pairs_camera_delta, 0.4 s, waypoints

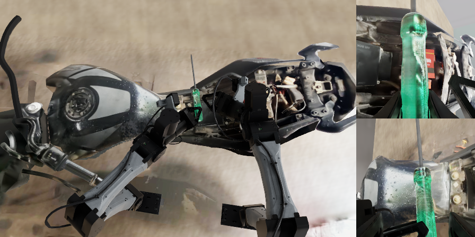R 111 -61 842, -65 -34 68, 64 24 73, 60. L 63 -26 881, 64 -48 60, 52 -31 -80, 25. Camera 1821, -8 -32 -95

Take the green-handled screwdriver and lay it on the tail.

R: position x=+0 y=+0 z=+0 rotation rx=+0.0 ry=+0.0 rz=+0.0 grip=-1 | L: position x=-1 y=-2 z=-1 rotation rx=+0.4 ry=-0.2 rz=-0.5 grip=-25
